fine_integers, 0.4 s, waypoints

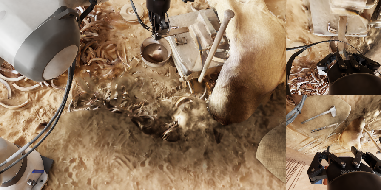R 356 -439 394, 50 0 -87, -1 100 -1, 88. L 562 125 112, -20 -10 -98, -76 -62 22, 23. Camera 3 0 907, 38 11 -92, 33 -94 2
35640,-43866,39403,-90,26230,-61,8759,56177,12458,11241,26693,-12753,-2039,2303

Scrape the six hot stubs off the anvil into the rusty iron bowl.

35640,-43865,39403,-91,26230,-62,8760,61020,17144,9141,29865,-13570,169,0
